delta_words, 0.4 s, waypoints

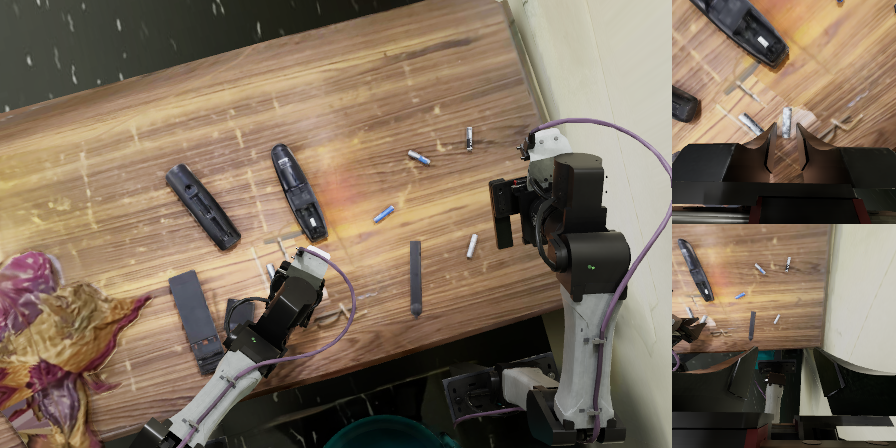R 290 1134 164, -11 88 47, 98 0 22, 87. L -61 1412 66, 28 77 58, 90 0 -43, 30. Camera 1438, 0 99 13, 100 0 0

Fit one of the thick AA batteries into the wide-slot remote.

L right 2 down 6 away 3 tipaway 0 close 1
